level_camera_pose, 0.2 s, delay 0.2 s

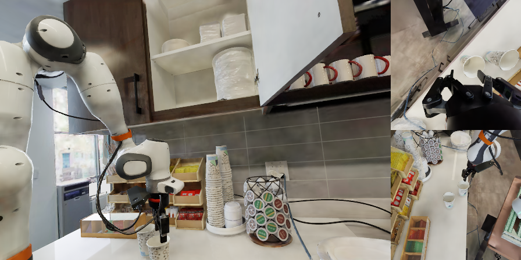R -155 308 713, -6 99 15, -41 -16 90, 74. Camera 461, 1 -8 100, 100 10 0
R461577428494599515459484590074

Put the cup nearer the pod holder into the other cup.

R461582429494599514460485590032
